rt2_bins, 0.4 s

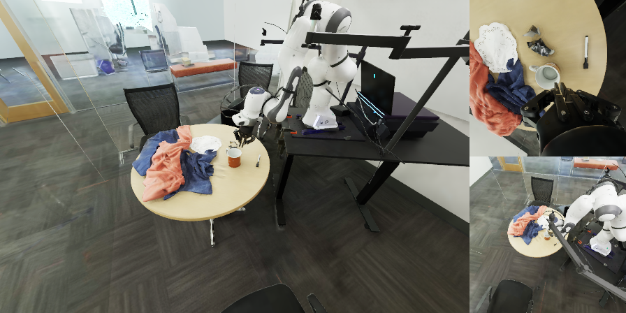R 477 255 165, 20 -6 -98, -93 31 -21, 11. Camera 454 1101 808, 6 -75 -66, -100 -8 0

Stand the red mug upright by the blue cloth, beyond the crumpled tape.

0 130 133 96 128 127 95 149
